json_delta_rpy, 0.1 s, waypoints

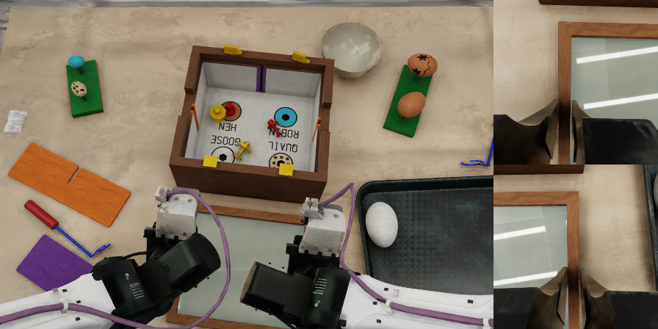R 159 -97 34, 62 -8 -78, -14 -99 -1, 15. L 191 114 31, 64 -9 -76, -14 -99 0, 15. Camera 0 2 855, 40 0 -92, -1 -100 0

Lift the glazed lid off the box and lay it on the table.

{"right": {"position": {"x": 0.2, "y": 1.9, "z": 1.1}, "rotation": {"roll": 0.3, "pitch": -0.2, "yaw": 0.7}, "grip": 0.34}, "left": {"position": {"x": 0.8, "y": 1.7, "z": 0.9}, "rotation": {"roll": -0.1, "pitch": -0.1, "yaw": 0.3}, "grip": 0.33}}
